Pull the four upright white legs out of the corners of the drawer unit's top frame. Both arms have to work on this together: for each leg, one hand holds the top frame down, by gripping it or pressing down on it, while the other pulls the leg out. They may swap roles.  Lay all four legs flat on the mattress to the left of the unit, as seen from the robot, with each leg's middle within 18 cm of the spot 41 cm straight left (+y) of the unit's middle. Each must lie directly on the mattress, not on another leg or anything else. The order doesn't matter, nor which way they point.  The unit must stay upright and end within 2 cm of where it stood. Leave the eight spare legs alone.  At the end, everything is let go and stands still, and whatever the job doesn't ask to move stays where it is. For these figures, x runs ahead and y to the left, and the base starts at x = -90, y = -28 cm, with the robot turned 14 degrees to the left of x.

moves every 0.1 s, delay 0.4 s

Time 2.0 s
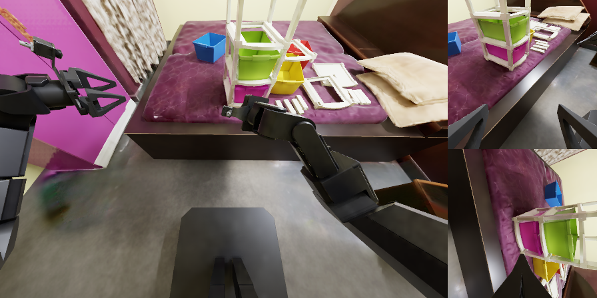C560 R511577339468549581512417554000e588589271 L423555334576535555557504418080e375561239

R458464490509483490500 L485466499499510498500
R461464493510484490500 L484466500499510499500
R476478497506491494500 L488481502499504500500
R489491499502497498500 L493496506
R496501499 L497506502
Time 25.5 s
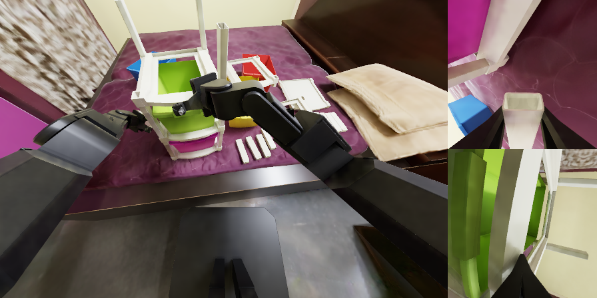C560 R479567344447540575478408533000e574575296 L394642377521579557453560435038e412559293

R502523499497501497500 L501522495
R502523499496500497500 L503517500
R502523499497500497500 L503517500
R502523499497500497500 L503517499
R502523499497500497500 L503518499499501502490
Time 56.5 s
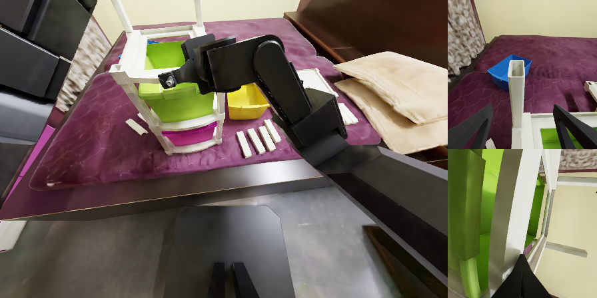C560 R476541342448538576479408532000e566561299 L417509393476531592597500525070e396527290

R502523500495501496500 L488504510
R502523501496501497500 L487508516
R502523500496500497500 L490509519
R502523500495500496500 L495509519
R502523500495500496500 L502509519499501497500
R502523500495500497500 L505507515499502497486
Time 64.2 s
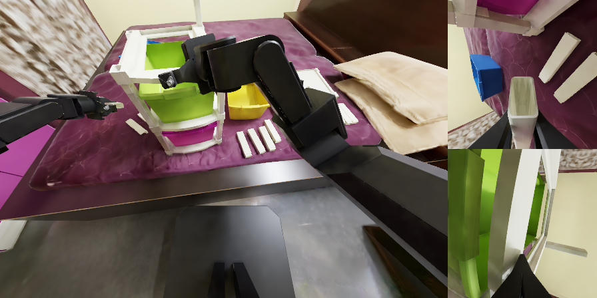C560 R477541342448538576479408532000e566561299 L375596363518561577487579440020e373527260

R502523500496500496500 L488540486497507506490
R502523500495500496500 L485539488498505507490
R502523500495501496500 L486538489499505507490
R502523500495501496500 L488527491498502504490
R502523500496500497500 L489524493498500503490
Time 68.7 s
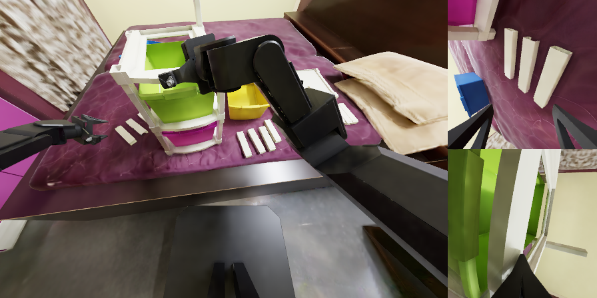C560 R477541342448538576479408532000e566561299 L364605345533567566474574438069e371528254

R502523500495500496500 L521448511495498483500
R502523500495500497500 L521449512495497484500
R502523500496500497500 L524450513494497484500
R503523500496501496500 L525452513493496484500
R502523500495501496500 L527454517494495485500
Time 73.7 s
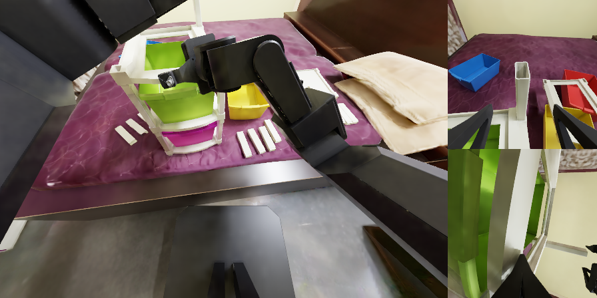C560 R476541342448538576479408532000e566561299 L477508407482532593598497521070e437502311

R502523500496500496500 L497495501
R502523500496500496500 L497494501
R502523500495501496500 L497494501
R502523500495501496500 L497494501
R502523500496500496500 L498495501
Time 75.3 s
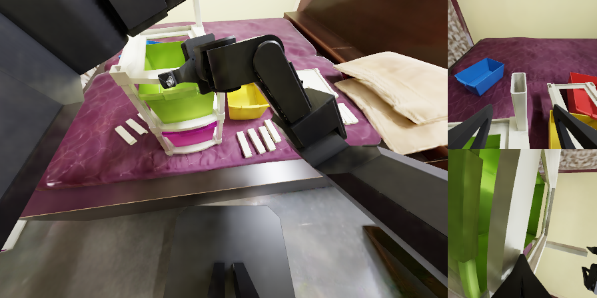C560 R476541342448538576479408532000e566561299 L476506414477529593597502523070e443500312

R502523500496501496500 L495520509497499498486
R502523500496500496500 L497517504498499498460
R502523500495500496500 L501517501497499498460
R502523500495500496500 L504516500497501498460
R502523500496501496500 L502516500497500498480
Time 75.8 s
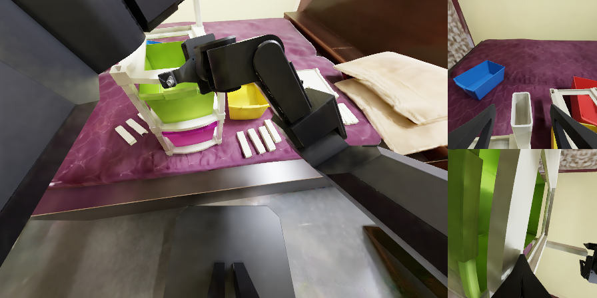C560 R476541342448538576479408532000e566561299 L473507421476529593597502524055e449500312

R502523500496501496500 L501516500497500498481
R502523500496500496500 L501516500497500498481
R502523500496500496500 L501515500497500498490
R502523500496501496500 L501511500497500499490
R502523500496501496500 L501507500
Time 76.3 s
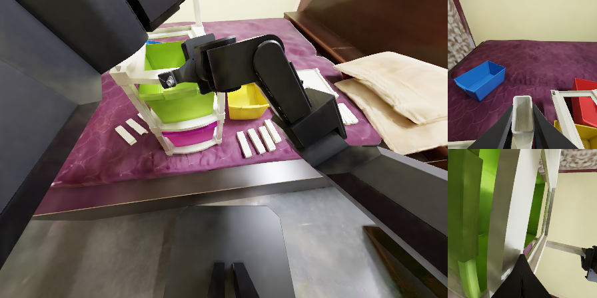C560 R476541342448538576479408532000e566561299 L473507422476529593597501525020e450500312

R502523500495500496500 L501499500
R502523500495500496500 L502491500
R502523500496501496500 L501480500
R502523500496501496500 L501470500
R502523500496500496500 L502473499
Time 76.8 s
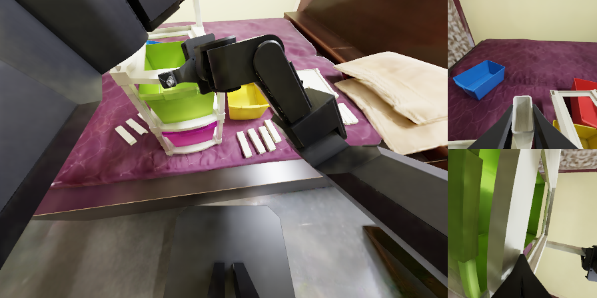C560 R476541342448538576479408532000e566561299 L473507422476530592597500525020e450499312

R502523500496500496500 L502474499504500500490
R502523500496501496500 L502474499505501500490
R502523500496501496500 L501474499504501500490
R502523500495500496500 L501475499504501501490
R502523500495500496500 L502475499504500501490
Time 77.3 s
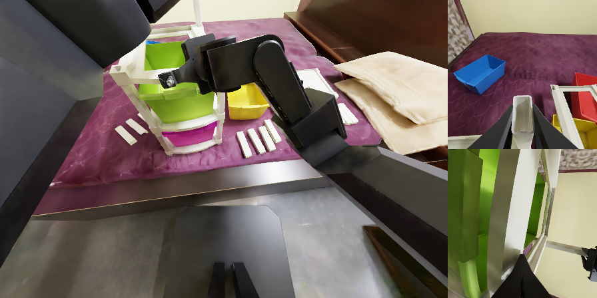C560 R476541342448538576479408532000e566561299 L473507422476536590597501525020e452497312

R502523500496501496500 L501476499504500501490
R502523500496501496500 L500485499
R502523500496500496500 L501505500
R502523500496500496500 L499511501
R502523500496501496500 L499511501
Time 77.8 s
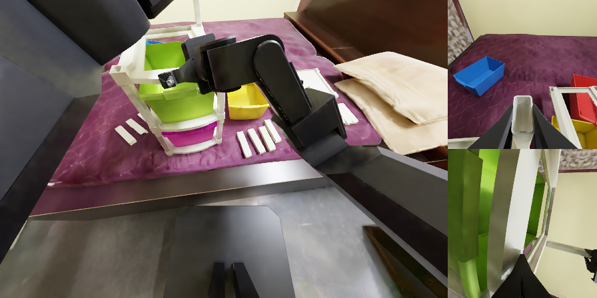C560 R476541342448538576479408532000e566561299 L474499422477532592597500525020e452496312

R502523500496501496500 L500510500
R502523500496500496500 L500507500
R502523500496500496500 L500503500
R502523500496501496500
R502523500496501496500
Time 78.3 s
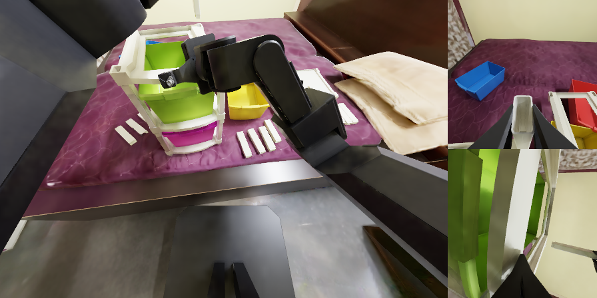C560 R476541342448538576479408532000e566561299 L473499422476532592597500525020e452494311

R502523500495500496500 L489496493497505506490
R502523500495500496500 L476493486494509512490
R502523500496501496500 L472490490498505509490
R503523501496501496500 L469488490499504509490
R502523500496500496500 L479487485496510513490
R502523500496500497500 L489483486499509510490
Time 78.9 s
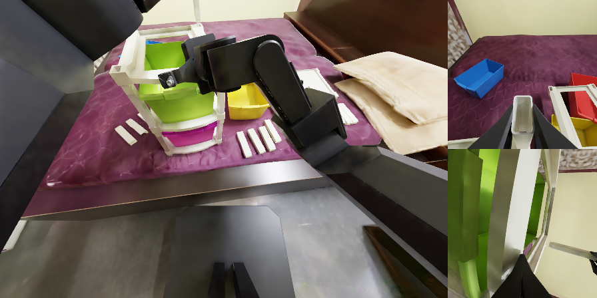C560 R476541342448538576479408532000e566561299 L473500419482536592598509516020e446494311

R502523500496501496500 L474478486501506509490
R503523500495501496500 L473483484497509512490
R502523500495501496500 L477485486499506509490
R502523500496500497500 L472484487500505509490
R502523500496500497500 L475489483497509512490
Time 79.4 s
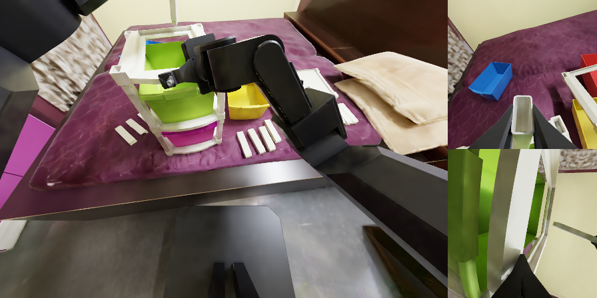C560 R476541342448538576479408532000e566561299 L460500414485539591596526505020e427493306

R502523500495500496500 L481488486499507509490
R503523500495501496500 L471487486500505508490
R502523500495501496500 L471493483498509512490
R502523500496501496500 L474492485499507509490
R502523500496500496500 L470493485500505508490
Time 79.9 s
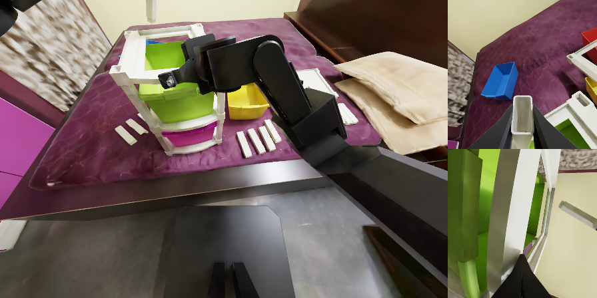C560 R476541342448538576479408532000e566561299 L447500407490543590590543489020e412491299

R502523500496500496500 L473496483499509510490
R502523500496500496500 L476498483499508509490
R502523500495500496500 L469499484500505508490
R502523500495500496500 L472502483500508509490
R502523500496501496500 L472504483499508509490
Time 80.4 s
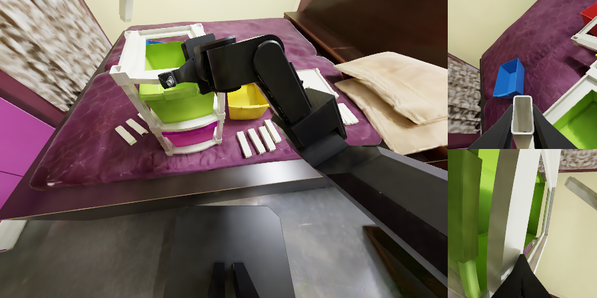C560 R477541342448538576479408532000e566561299 L437503400497547588577557471020e400490290

R502523500496501497500 L469507483499506508490
R502523500496500496500 L471508483500506507490
R502523500495500496500 L473512482499507507490
R502523500495500496500 L480507488500504505490
R502523500496501496500 L481510489500503504490
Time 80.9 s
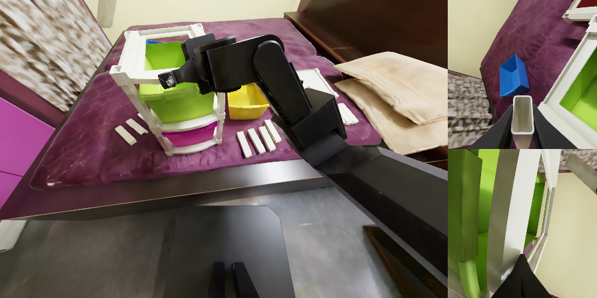C560 R477541342448538576479408532000e566561299 L423510393501550586562567460020e389491281

R502523500496500496500 L483517487499506505490
R502523500496500496500 L476524483498506505490
R503523500496501496500 L478520488498503503490
R502523500495501496500 L481524488498503504490
R502523500495500497500 L483525487499505505490
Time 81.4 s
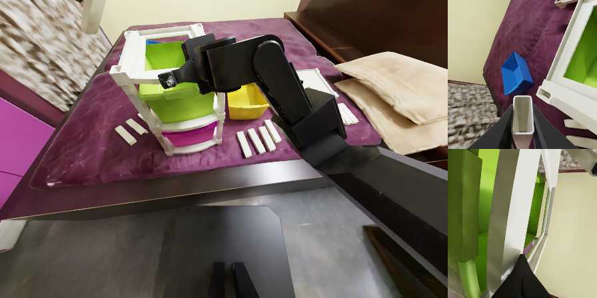C560 R477541342448538576479408532000e566561299 L414516386506551586549573453020e382493273

R502523500496500497500 L482532484497506505490
R503523501496501496500 L480525487497503504490
R503523500495501496500 L482522488498503503490
R502523500496501496500 L483523488499505504490
R502523500496500497500 L478533483497504504490
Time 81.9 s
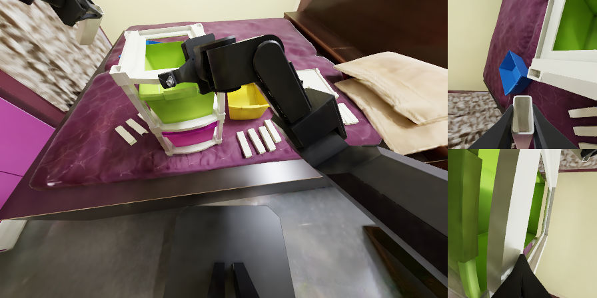C560 R477541342448538576479408532000e566561299 L404527381510553584537576447020e377496267

R502523500495500497500 L481527487498502504490
R503523500495501496500 L484524487498503504490
R503523500495501496500 L486525487499506505490
R502523500496500496500 L480532483498505504490
R502523500496500496500 L482527486497502503490
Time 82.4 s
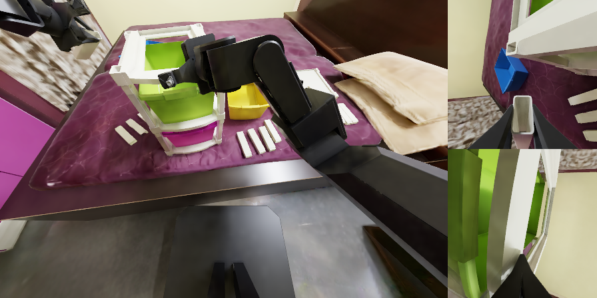C560 R476541342448538576479408532000e566561299 L395539375511556582528577443020e374499261

R503523501496500496500 L484524487498503504490
R503523501496501496500 L485524488500506505490
R503523500495501496500 L480534483498504504490
R503523500495501497500 L480528485497501503490
R502523501496500497500 L482525487498502504490
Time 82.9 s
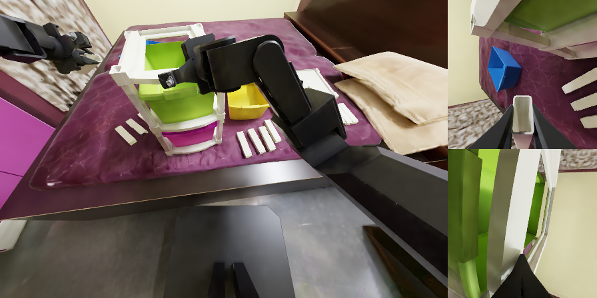C560 R476541342448538576479408532000e566561299 L389550370515557580515579441020e372502257

R502523500496500496500 L483524489500505505490
R503523500495501496500 L479534484498504505490
R503523500495501496500 L477528486497500504490
R502523500496500496500 L476525487498500504490
R502523500496500497500 L478525488500503505490
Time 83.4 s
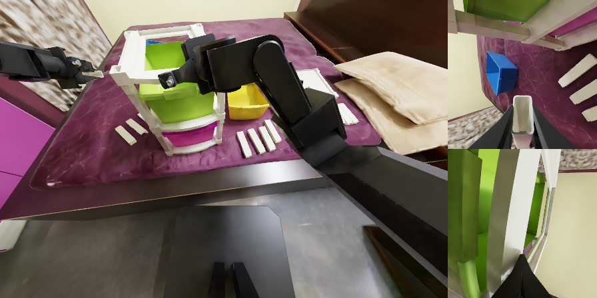C560 R476541342448538576479408532000e566561299 L385562364520559578501580440020e370505255

R502523500496500496500 L475535483498503505490
R503523500495501496500 L476528485498500504490
R503523500495501496500 L476525487499500504490
R502523500495500496500 L478526488500503505490
R502523500496500497500 L475537483498502506490
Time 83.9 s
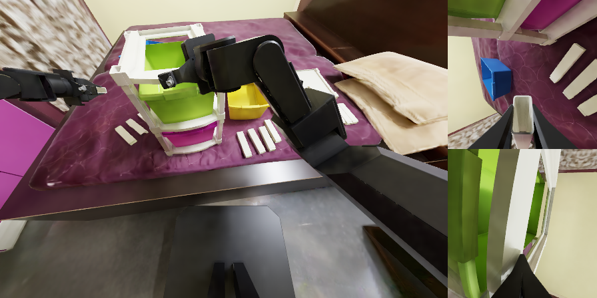C560 R476541342448538576479408532000e566561299 L379576358522561576489579439020e370508255

R502523500496500497500 L479528487498501505490
R503523500495500496500 L481525489498501505490
R503523500495501496500 L481525491500503505490
R503523500495501496500 L479536486498503506490
R502523500496500496500 L483529489498502505490
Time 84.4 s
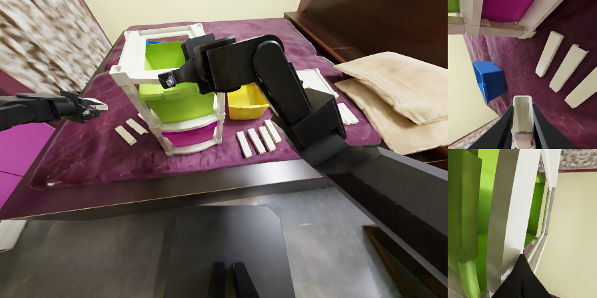C560 R476541342448538576479408532000e566561299 L371590352522564574480577439020e370512255

R502523500496500497500 L485526491499502504490
R502523500496500496500 L483527493500503505490
R503523500495501496500 L482538488498503506490
R503523500496501496500 L484528490498501505490
R502523500496500497500 L484526491499501504490
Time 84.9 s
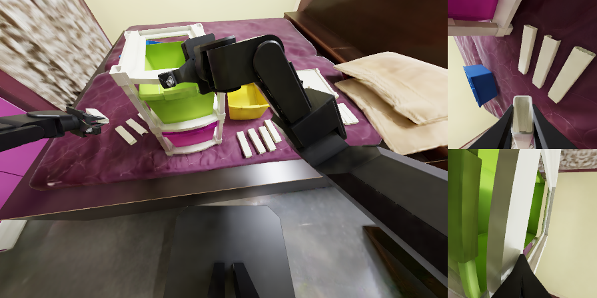C560 R477541342448538576479408532000e566561299 L365601347523564573470576443020e371518258

R502523500496500496500 L484527494501503504490
R503523500495501496500 L483539490499502505490
R503523500495501496500 L486527493499501505490
R502523500496500496500 L485520497500499504490
R502523500496500496500 L487516501
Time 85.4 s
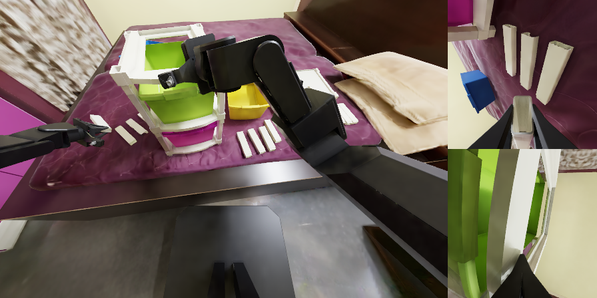C560 R476541342448538576479408532000e566561299 L361616342525566571461574445020e374527262

R503523500495500496500 L488522498500499502490
R503523500496501496500 L494519499
R502523500496500497500 L490510502501498502490
R502523500495500496500 L489506502501498502490
R503523500495501496500 L490505501
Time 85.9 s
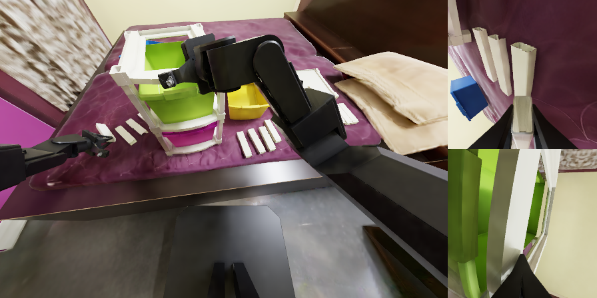C560 R476541342448538576479408532000e566561299 L358630339525569568455571445020e379539267

R503523500495501496500 L493506501
R502523500496500496500 L494505502
R502523500496500497500 L494504503
R502523500496500496500 L494505503
R502523500495501496500 L495502502
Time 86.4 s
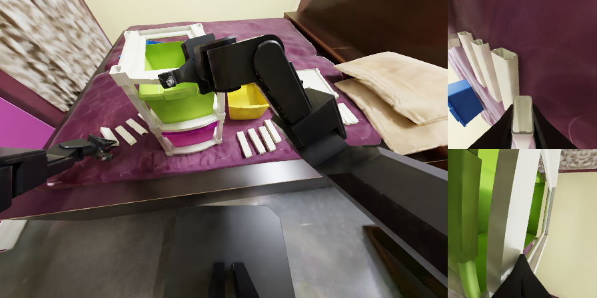C560 R477541342448538576479408532000e566561299 L357635339524569568454570445020e384547269

R503523501496501496500 L496501500501498501518
R502523500496500496500 L497500499500499501518
R502523500496500496500 L497500499500500500516
R503523500495500496500
R503523500495500496500 L496500500
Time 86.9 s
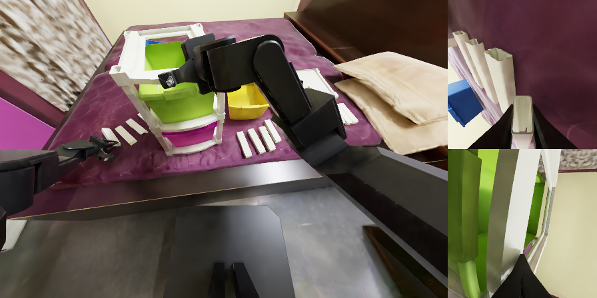C560 R476541342448538576479408532000e566561299 L356637340523568569454570446021e387551271

R503523501496501497500 L498499501
R502523500496500497500 L499498502
R503523500495500496500
R503523500495501496500
R503523500496501496500
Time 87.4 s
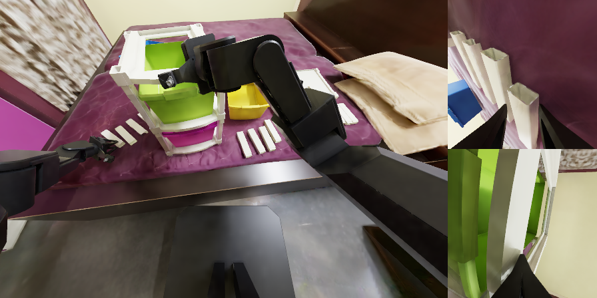C560 R476541342448538576479408532000e566561299 L356637339523569569454570445036e387551271

R502523500496500496500
R502523500496500496500
R502523500496501496500
R502523500496501496500
R502523500496500496500
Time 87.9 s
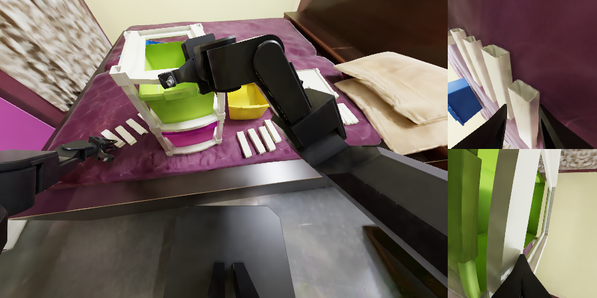C560 R477541342448538576479408532000e566561299 L355637339523569569454570445036e387551270

R501516500497500498500 L496495496500499501500
R501509501498500499500 L493490491
R501502501499500499500 L493481485499501499508
R500495501500500500500 L486471486500501500508
R500483501 L487457488501501500505
R500474501 L490450488
R503460498 L496443490501502498500
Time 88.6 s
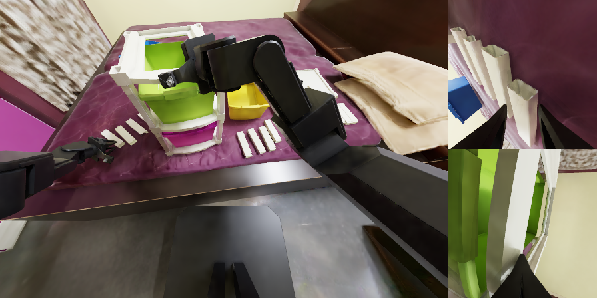C560 R476541342448538576479408532000e566560300 L353635336521569569455570444040e382545267

R503449491 L498443492501502498500
R499462493503500503500 L504457497501503498500
R496480496503499503500e503483508 L507471500502502498500
R496493496e506487505 L506481500
R500495497 L508483502
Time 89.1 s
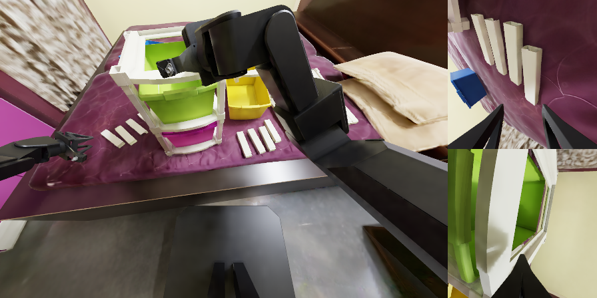C560 R480532340450543575477409536000e565556302 L344612329519570569455569443044e371527255

R503493499 L505482503
R500493498 L499483500
R500493497 L500485499
R500495498e507489504 L502485501
R500497499e508489504 L503486501
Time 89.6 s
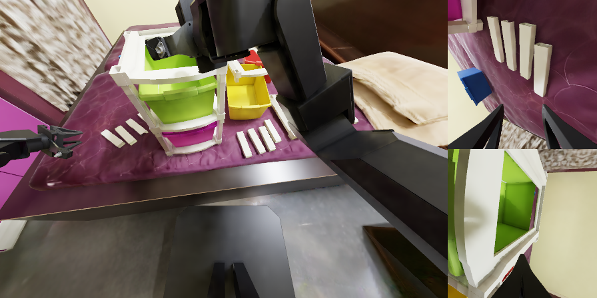C560 R478529340449541576478409535000e566551305 L346604328521569569456570444044e368518249

R502500501 L502486502
L502489502
R499502499 L502491502
R499502499 L503494501
R499502499 L502494501
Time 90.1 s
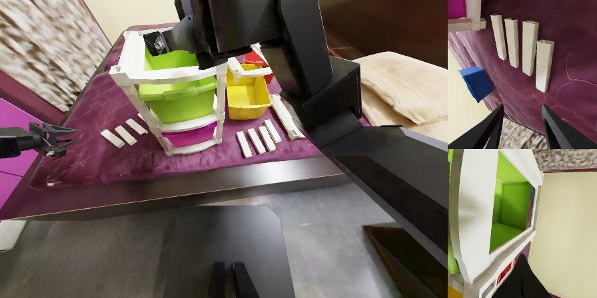C560 R479526340448539576479408533000e567548306 L345601327521569569456570443044e367516246

L502494501
L502494501
L502495501
L501497500
hold
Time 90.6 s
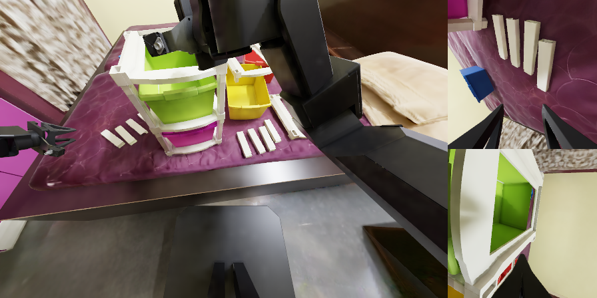C560 R478527339448539576479408533000e567548306 L345600327521569569456570444044e367516246

hold
hold
hold
hold
hold
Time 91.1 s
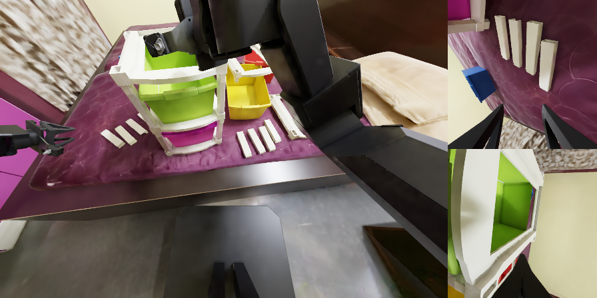C560 R478527340448539576479408533000e567548306 L345599328522569569455570445044e367515245

hold
hold
hold
hold
hold
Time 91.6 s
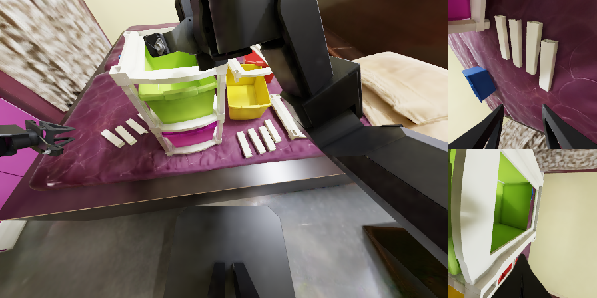C560 R478527340448539576479408533000e567548306 L345598328522568569455570445044e367515245

hold
hold
hold
hold
hold
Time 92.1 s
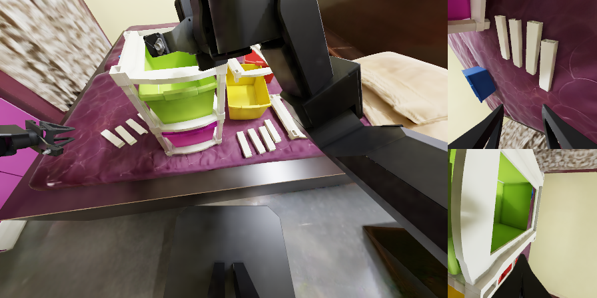C560 R478527340448539576479408533000e567548306 L345598328522568569455570445044e366515245

done
